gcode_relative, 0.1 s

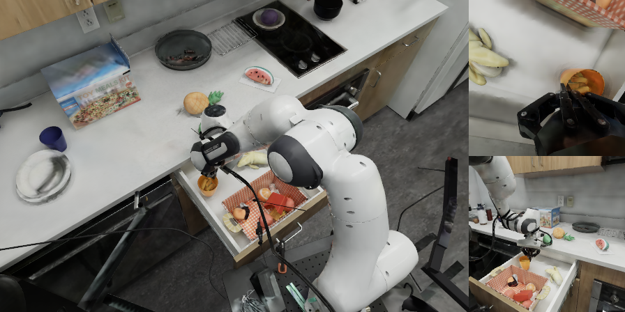R 545 225 115, -8 10 -99, -64 76 12, 4. Camera -86 351 1239, 51 -17 -84, -32 -95 0

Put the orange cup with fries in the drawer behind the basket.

G91 G1 X0.0 Y0.4 Z0.5 A0.0 B0.2 C0.1 S25.9
